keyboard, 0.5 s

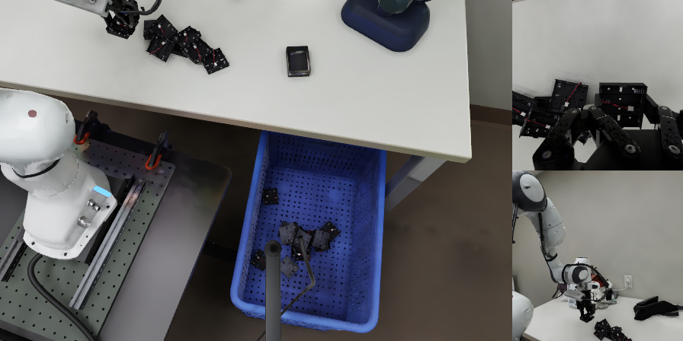R -349 742 713, -1 100 0, -93 0 37, 58. Camera 831, 0 92 39, 100 0 0

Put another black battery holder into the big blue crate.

> d2 w1 x40
